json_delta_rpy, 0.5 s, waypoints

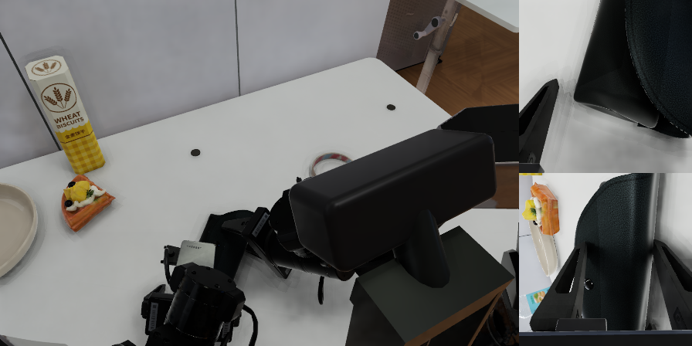R 295 -25 34, 75 40 -52, -38 -38 -84, 53. L 245 67 18, 69 -30 -66, -50 -86 -13, 96. Camera -25 105 565, 60 -31 -74, -46 -89 0

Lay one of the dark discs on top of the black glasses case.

{"right": {"position": {"x": 3.1, "y": 4.2, "z": 17.7}, "rotation": {"roll": -0.2, "pitch": 0.3, "yaw": 0.4}, "grip": 0.84}, "left": {"position": {"x": -42.9, "y": 21.9, "z": 17.9}, "rotation": {"roll": 1.5, "pitch": 4.8, "yaw": -3.3}, "grip": 1.00}}
